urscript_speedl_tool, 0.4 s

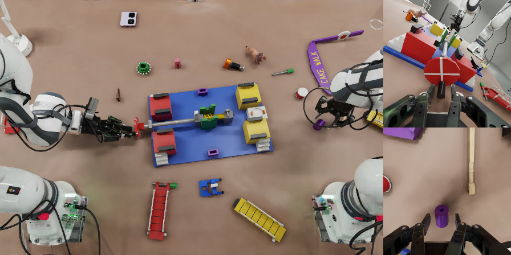R 520 979 394, -15 97 -18, 74 -2 -67, 52. L -257 984 351, 93 35 -8, 13 -53 -84, 34. Camera 1027, -1 94 35, 100 1 0

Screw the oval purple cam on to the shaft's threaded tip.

speedl(in_tool([0.001, 0.001, 0.023, 0.00, 0.00, 0.00]), a=5) # right
rq_move(99) # right
speedl(in_tool([-0.001, -0.001, 0.001, 0.00, 0.00, 0.00]), a=5) # left
rq_move(152) # left
